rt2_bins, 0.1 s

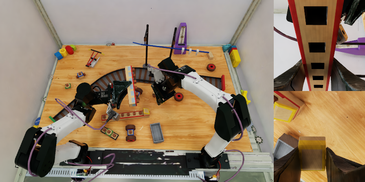R 265 -81 117, 11 40 -91, 62 -74 -25, 31. L 258 67 262, 13 -99 6, 5 -5 -100, 31. Camera -178 10 953, 51 3 -86, 2 -100 -2

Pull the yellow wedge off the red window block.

0 129 126 123 118 128 138 201 128 128 128 128 128 128 201
